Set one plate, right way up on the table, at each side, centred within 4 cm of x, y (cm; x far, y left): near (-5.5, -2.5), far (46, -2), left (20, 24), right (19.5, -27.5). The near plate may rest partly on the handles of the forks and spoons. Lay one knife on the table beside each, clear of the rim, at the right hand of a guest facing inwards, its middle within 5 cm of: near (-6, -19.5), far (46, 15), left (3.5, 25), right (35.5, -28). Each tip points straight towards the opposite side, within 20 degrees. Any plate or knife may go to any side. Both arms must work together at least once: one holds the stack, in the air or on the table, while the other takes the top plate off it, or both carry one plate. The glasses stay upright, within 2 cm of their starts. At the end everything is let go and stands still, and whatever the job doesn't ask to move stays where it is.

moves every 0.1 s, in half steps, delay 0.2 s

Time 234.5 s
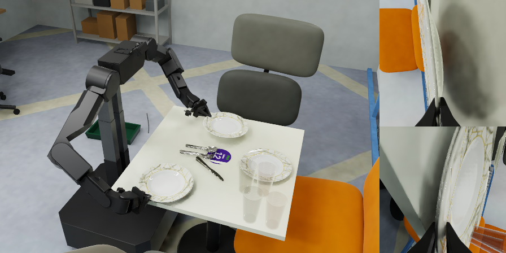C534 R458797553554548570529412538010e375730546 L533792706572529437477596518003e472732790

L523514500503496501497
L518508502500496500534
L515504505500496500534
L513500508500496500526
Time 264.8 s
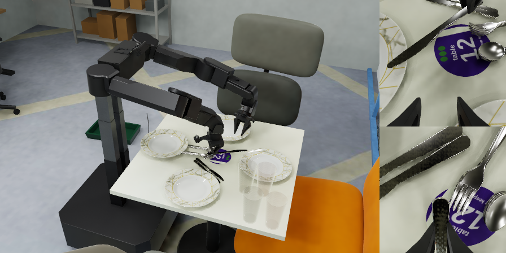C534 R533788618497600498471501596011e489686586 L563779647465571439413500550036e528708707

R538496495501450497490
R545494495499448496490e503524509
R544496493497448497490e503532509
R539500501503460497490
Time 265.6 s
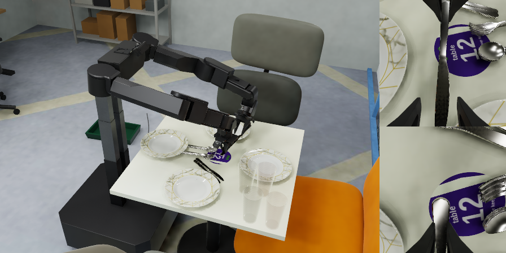C534 R547786620499600500415499553011e491693591 L563779647465571439413500550036e528708707

R505502507509504501490
R501498496
R504496492
R502496495
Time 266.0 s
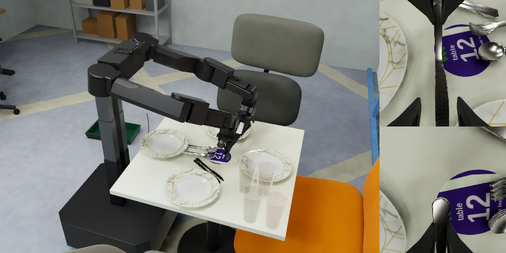C534 R548786620500600499413500549011e491695593 L563779647465571439413500550036e528708707

R502496493
R501496497
R502496499
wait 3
L495510493
L491518486
L482532474
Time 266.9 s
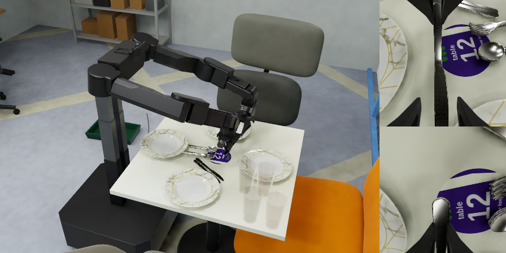C534 R548785620500600499413500549011e491695593 L563779647465571439413500550036e527709706

L477544470
L478542474
L485532482
L497516492501496502464
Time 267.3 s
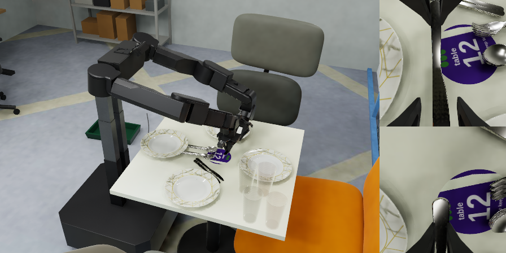C534 R548786620500600499413500549011e491695592 L559786641464571440414500551036e526711703

L503506501501496502464
L503504503500498500478
L501504504500498500486
L501504504500498500486
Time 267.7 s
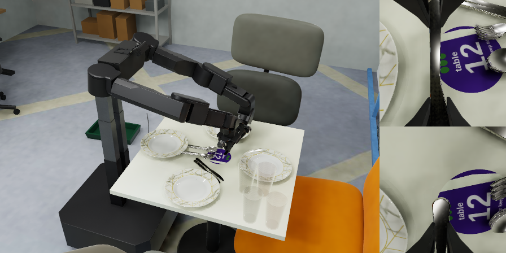C534 R549786620500600499413500549012e491695592 L559787640464571439414500551015e526713701

L502504506500498500486
L499504504
L499504503
L499504503
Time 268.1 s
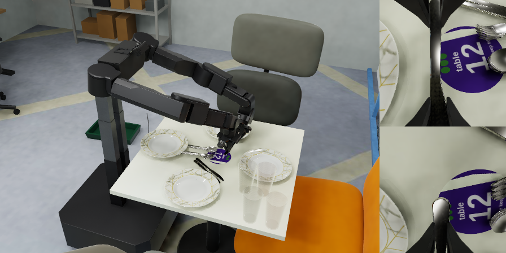C534 R549785620500600499413500550012e491695592 L559787640465571439414501550014e526713701

L499504504
L500504506
L500504506
L500502506
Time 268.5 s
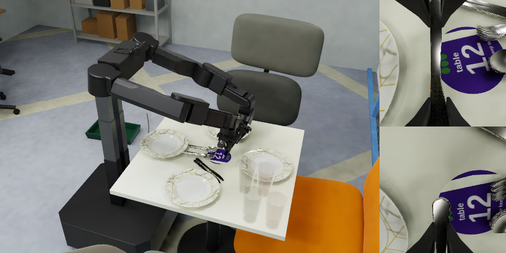C534 R549786619500600499413500549012e491696592 L559788639465571439413500550014e526713701

L502500506e501494496
L503500503e500494494
L504500505
R501496497 L502494495
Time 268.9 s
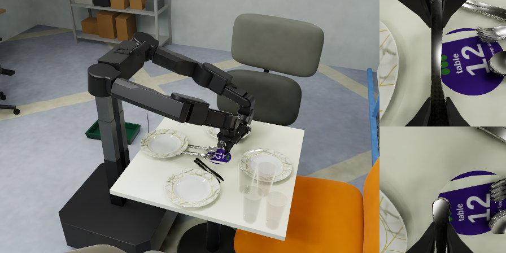C534 R548786620500600500413500549012e491696592 L559788640465570438413500550014e526713702

R501496496 L502494493
R501496496 L501494496
R501496497 L499498496
R501496497
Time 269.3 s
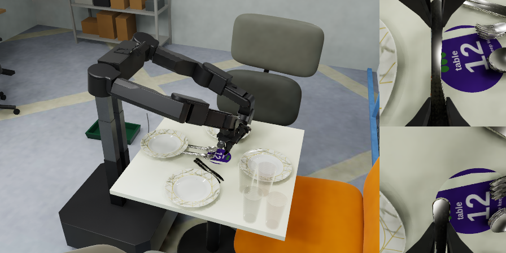C534 R548786620500600500413500549012e491696592 L559788640465571438413500549014e526713702

R501496497
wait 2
R501498497499500498519
R501500497499500498519
R499500498500500500516
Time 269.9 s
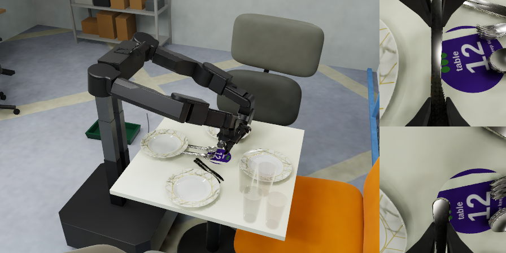C534 R548786620500600500413500549013e491695592 L559788640465571438413501549014e526713702

R496506501 L500496494
R496510506 L501496496
R496508506 L501496496
R498506505 L501498497
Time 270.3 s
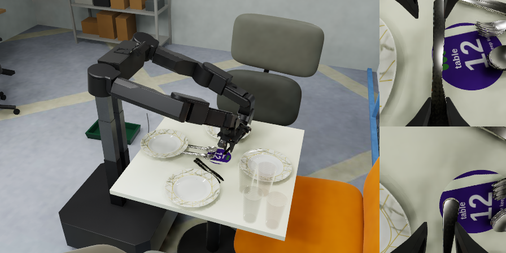C534 R549784619501600498413501549029e491695592 L559788641465572439413500550014e526713701

R495506504
R497504503
R497490503
R497476503
R489468504502518499500 L506500500501494502490
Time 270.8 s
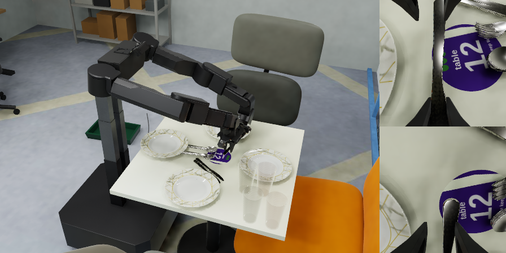C534 R549785619500600498413501549029e490694591 L559788640465571439413500550014e526713702

R481464500501536497500e479486446 L513500502501486502490
R471472502504544499500e474494439 L526500501501470502490
R462490513506548500500 L533496503497460503490
R458500519505548502500 L542504521495450504490
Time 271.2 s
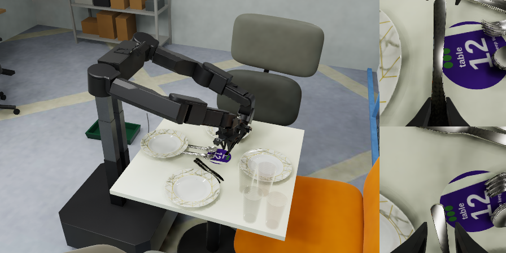C534 R546781616501600497429503570029e488694585 L562788639472573438409500541014e525716705

R454504525507548502500 L545504520497446503490
R453508517505548502500 L543496508494448502490
R454506514505548502500 L544488499494448500490
R459504515506550500500 L544484499496448499490
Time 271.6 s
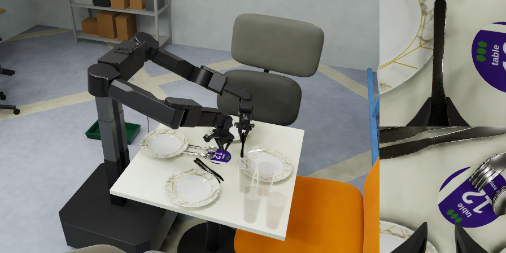C534 R539782616500600497462503593029e485695578 L572791644496575434400497502014e522727718

R459504517506550500500 L543488506497450499490
R457506515505550502500 L543488506497450499490
R459506515505550502500 L544486505497448499490
R463504515506552500500 L542486500497448497490
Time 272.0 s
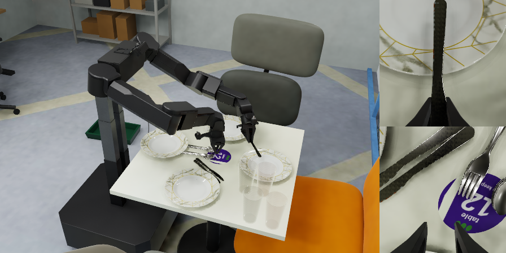C534 R532784616499600497503503600029e482700574 L583791646523576439407498462014e516738724

R462502513506552500500 L538488493496450499490
R462504512506552500500 L533490484497452499490
R464504511506552500500 L538492488499452498490
R464504513509554501500 L540494492498450501490
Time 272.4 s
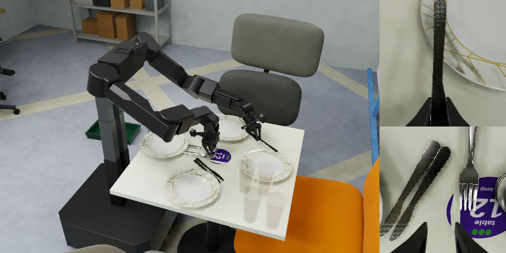C534 R525786616499600497542503591029e478710572 L594790650546577455431500428014e512743721

R464504513508554499500 L542502498499448503490
R469514515508548499500 L538522499501460502490
R488512490497550497500 L532536499501470502490
R505520477499540498500 L513552506502482506490
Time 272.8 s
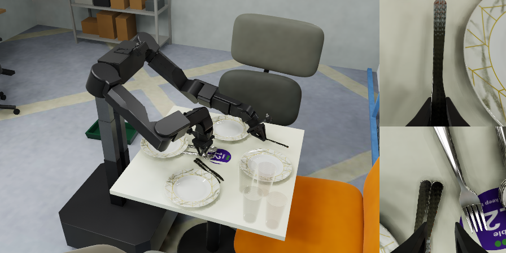C534 R515790620498600502568500573029e473721570 L602791650560575473458500409014e512743711

R507538472498522501500 L498558507503494508490
R496528489501508504500e509472497 L496544508
R504506494e520448497 L499526504
R510490475491500499500 L502502495498498501514
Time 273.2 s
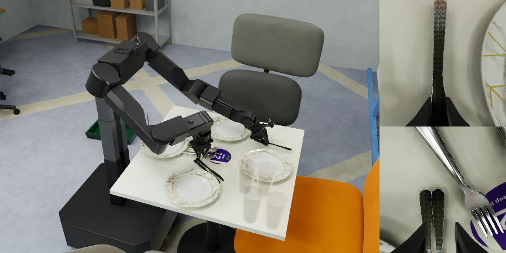C534 R514795620498600505580498560029e472722569 L604800651560577479466501406014e514740704

R515488482494502496500 L499502496498498501509
R504496494 L496502495498500501507
R503496497 L496502495
R503498497 L498500494
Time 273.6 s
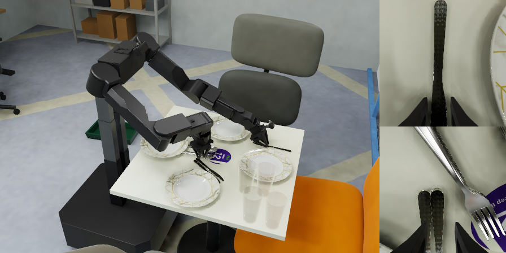C534 R516794618499600501579500561029e474718569 L604800651561577479466501406022e514739703

R501500496
R501500496 L499500496
L499500496
L499500496
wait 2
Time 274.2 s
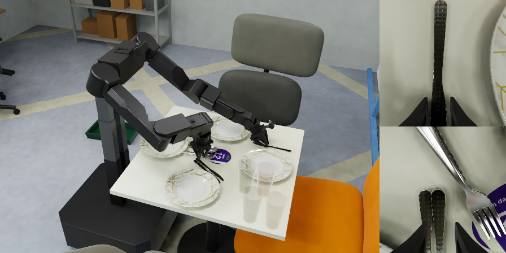C534 R515794618499600501580500560029e473718569 L604800651561577478466500406022e514739703

hold
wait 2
R502504499 L492486503
R500510500 L485474505
R501516496 L471446513
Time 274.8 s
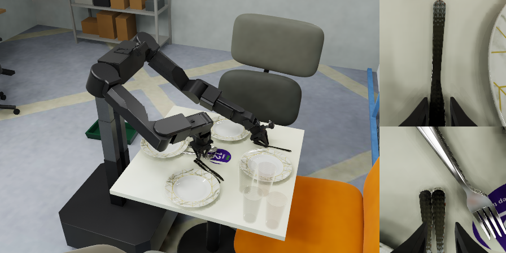C534 R515794618498600502580500560029e474717569 L603800651559578479467500406022e513741705

R501520496e515474505 L463424534
R497524497e518470508 L470408564497510486500
R498518488 L475404583496516482500
R503516497 L478414618496516482500
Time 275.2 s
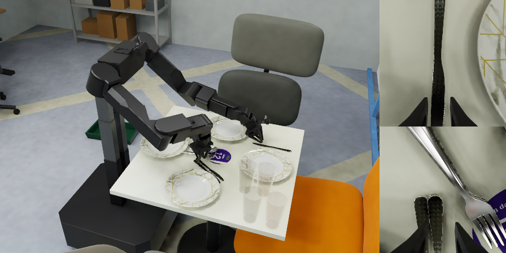C534 R515798617498600502580500560029e475716569 L595790655557579477464499407022e508749717

R500518500 L481426630495518485500
R499514504e510490509 L479432631497518484500
R498508505e512484509 L479432631498516484500
R497502503 L475438621498514488500
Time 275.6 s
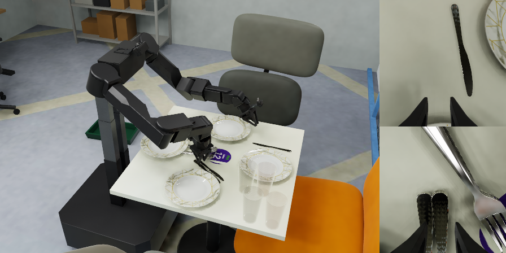C534 R516800616499600502581499559029e476713570 L590777677559573466452497412022e501751741

R498502507 L477444614500514489500
R499502509 L485458582500510489500
R499502509 L491474558502504493500e475490543
R500502506e506490506 L494488524e486500515
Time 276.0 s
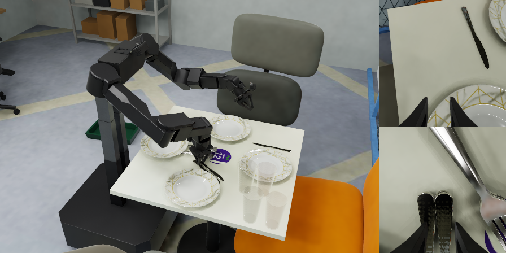C534 R515800615499600500580501559029e477711570 L586768699561568459444499417022e494748760

R498502507e506490506 L496496508
R498502505 L496498501
R498502507 L496498501
R500500506 L496498501
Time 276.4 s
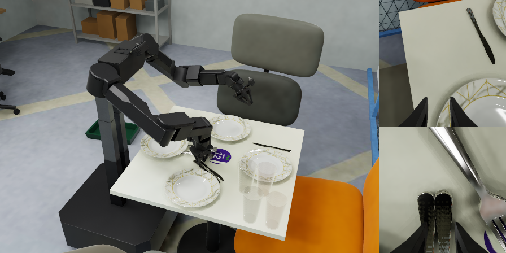C534 R515800615499600500580501560029e477710571 L586766701561567458444499417022e492747764

L496498501
hold
hold
hold
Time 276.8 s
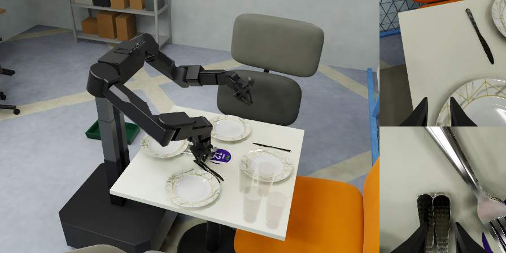C534 R515800616499600501580500560029e478710571 L586766701561567457443499418022e492747764

hold
R498500501501500502472
R500500500501500502472
R502500499500500500485
